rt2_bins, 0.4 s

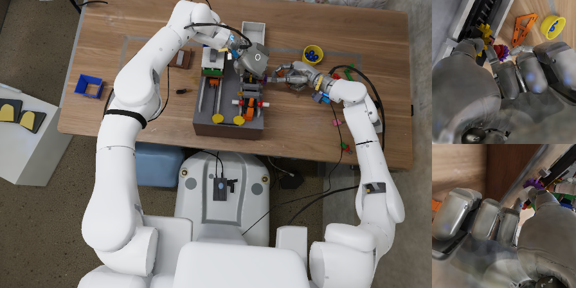R 555 -130 129, -25 87 -42, -79 7 61, 11, tips -56 -150 233, -55 -170 234, -29 -143 139, -8 -144 134, 11 -149 126. L 548 -48 142, 23 -3 -97, 5 -100 4, 4, tips -57 160 215, -58 173 218, -33 153 124, -12 156 120, 8 161 112. Camera 107 43 1037, 20 2 -98, 8 -100 0

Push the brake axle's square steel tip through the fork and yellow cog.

0 128 130 128 129 129 129 255 128 128 128 128 128 128 128 128 128 128 128 128 128 128 128 128 128 128 128 128 128 255 128 128 128 128 128 128 128 128 128 128 128 128 128 128 128
